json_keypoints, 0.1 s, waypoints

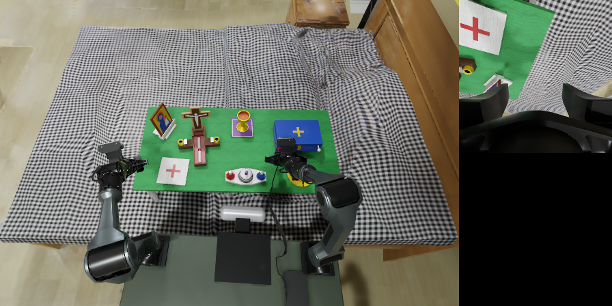R 408 -191 334, 63 5 -77, -5 100 2, 34. L 263 397 460, 50 18 -85, -34 94 0, 71. Camera -138 21 1347, 47 1 -88, 5 -100 2
{"right": {"points": [332.1, -196.6, 426.8, 409.5, -217.7, 333.6, 406.9, -163.9, 334.8]}, "left": {"points": [203.5, 375.3, 561.9, 247.7, 439.5, 460.0, 278.3, 354.0, 459.9]}}

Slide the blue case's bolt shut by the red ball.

{"right": {"points": [334.2, -191.1, 420.3, 413.6, -212.6, 328.8, 410.3, -158.4, 329.3]}, "left": {"points": [203.3, 375.3, 561.7, 247.7, 439.7, 460.0, 278.5, 354.1, 459.8]}}
